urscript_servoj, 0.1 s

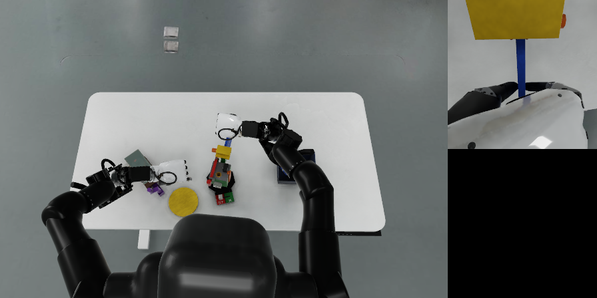R joints 83 -3 -21 33 -115 -11 29, 549 -52 131, 20 -4 -98, 28 96 1, 7, tips -20 121 198, -21 157 219, -32 110 174, -53 115 167, -72 125 156. L joints -62 28 13 -61 127 24 -23, 389 144 54, -8 -2 -100, 18 -98 1, 61, tips 29 101 189, 31 195 198, 39 126 149, 60 131 142, 82 135 135. Camera 15 -40 1221, 40 1 -92, -2 -100 -2
servoj([1.4431, -0.0576, -0.3603, 0.5831, -2.0155, -0.1998, 0.4997]) # right
rq_move(235) # right
set_thumb([-0.020, 0.121, 0.198]) # right
set_index([-0.021, 0.157, 0.219]) # right
set_middle([-0.032, 0.110, 0.174]) # right
set_ring([-0.053, 0.115, 0.167]) # right
set_little([-0.072, 0.125, 0.156]) # right
servoj([-1.0844, 0.4861, 0.2349, -1.0698, 2.2111, 0.4170, -0.4021]) # left
rq_move(69) # left
set_thumb([0.029, 0.101, 0.189]) # left
set_index([0.031, 0.195, 0.198]) # left
set_middle([0.039, 0.126, 0.149]) # left
set_ring([0.060, 0.131, 0.142]) # left
set_little([0.082, 0.135, 0.135]) # left

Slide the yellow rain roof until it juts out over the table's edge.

rq_move(255) # right
set_index([-0.021, 0.156, 0.219]) # right
servoj([-1.0735, 0.4769, 0.2418, -1.0674, 2.2314, 0.4232, -0.3782]) # left
rq_move(79) # left
set_thumb([0.029, 0.100, 0.189]) # left
